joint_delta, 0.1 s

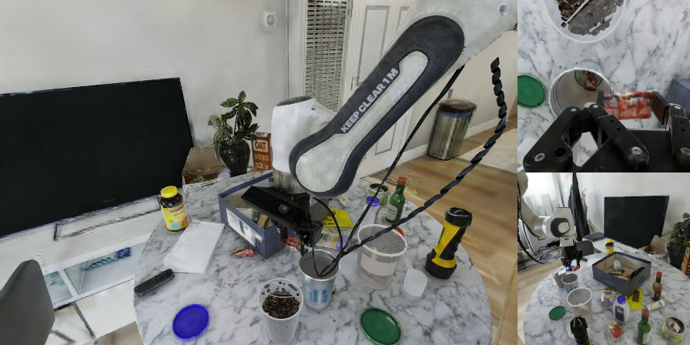R joints 23 20 -5 -125 2 145 105, 527 175 159, -2 -1 -100, 100 3 -2, 59. Camera 229 528 591, 68 -58 -45, -66 -75 -5

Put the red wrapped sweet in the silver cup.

R505449495422497538515460
